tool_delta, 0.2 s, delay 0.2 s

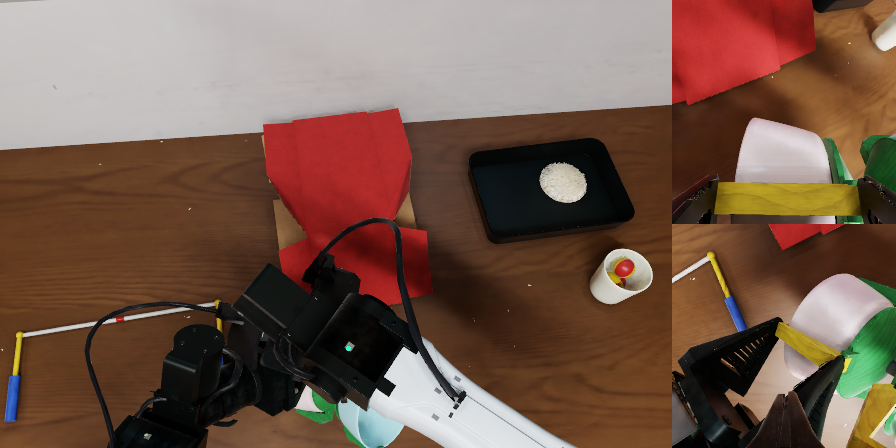R -49 669 181, -24 93 27, 93 30 -23, 0. L -59 743 191, 68 54 50, 73 -52 -44, 61. Camera 896, -1 88 47, 100 1 0

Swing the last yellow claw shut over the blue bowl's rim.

R512497490501506501500 L502492500505502500487
